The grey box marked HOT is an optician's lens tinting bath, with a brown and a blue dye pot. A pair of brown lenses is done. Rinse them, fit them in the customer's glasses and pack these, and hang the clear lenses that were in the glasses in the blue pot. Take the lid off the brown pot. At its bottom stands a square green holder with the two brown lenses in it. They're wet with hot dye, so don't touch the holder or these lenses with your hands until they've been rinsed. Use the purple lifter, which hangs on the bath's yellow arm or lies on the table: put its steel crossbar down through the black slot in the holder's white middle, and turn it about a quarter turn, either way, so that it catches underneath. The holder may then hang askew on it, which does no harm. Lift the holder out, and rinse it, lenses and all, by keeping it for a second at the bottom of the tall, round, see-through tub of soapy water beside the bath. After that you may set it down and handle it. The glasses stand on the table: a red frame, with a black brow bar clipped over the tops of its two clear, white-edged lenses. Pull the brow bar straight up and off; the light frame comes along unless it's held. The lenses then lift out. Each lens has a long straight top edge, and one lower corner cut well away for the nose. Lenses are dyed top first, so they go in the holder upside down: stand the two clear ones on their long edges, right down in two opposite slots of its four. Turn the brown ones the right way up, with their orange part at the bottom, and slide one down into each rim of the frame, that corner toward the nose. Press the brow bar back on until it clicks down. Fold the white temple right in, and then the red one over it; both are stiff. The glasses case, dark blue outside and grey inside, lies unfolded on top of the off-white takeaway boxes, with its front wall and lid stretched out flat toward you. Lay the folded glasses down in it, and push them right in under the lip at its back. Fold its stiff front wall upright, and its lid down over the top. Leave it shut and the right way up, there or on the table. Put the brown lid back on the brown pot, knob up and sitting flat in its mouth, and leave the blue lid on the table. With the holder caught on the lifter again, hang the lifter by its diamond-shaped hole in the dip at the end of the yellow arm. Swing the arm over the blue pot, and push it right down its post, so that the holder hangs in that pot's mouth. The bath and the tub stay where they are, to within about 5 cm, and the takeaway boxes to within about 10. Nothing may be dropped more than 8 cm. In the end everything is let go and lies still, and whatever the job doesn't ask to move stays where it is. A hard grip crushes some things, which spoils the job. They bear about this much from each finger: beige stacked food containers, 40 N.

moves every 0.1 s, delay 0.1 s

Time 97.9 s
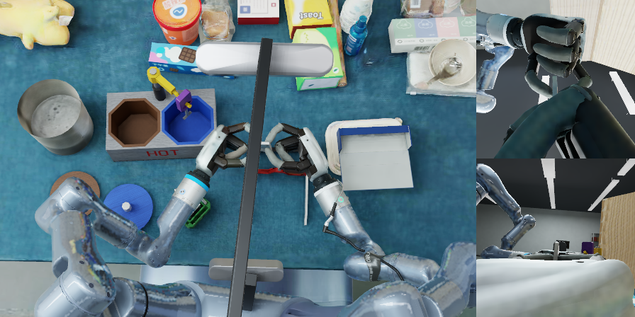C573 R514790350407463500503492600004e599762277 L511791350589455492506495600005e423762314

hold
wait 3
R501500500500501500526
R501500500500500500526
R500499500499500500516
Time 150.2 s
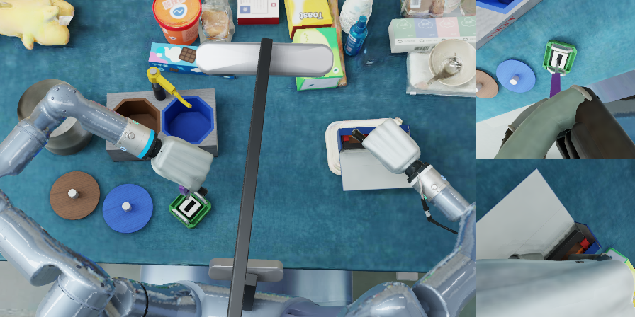C573 R573813358471593523426463557034e607738293 L471795329482596480581503441011e397734312

L499518492499518500493
L501513497499511500493
L502507500500504500493
L502502499
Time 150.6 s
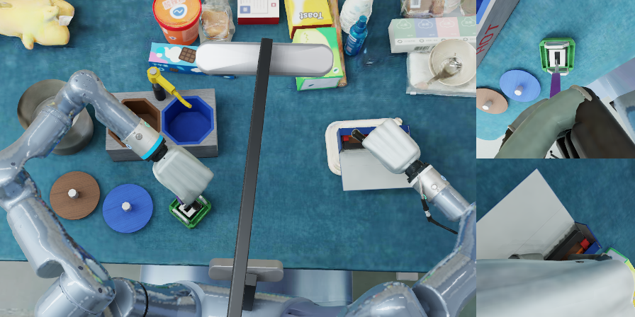C573 R573813358471593523426463557034e607738293 L471799327479596482572503431011e403737317

hold
hold
L500501502
L500501502
hold
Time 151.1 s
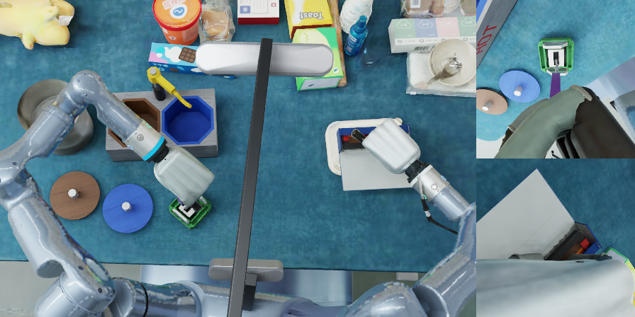C573 R573813358471593523426463557034e606739293 L471799327479596482572503431011e404737318

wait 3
R500500501500498500500 L501503501
R500500502500497500500 L502506501499500501493
R500500502 L502507500
L501505500
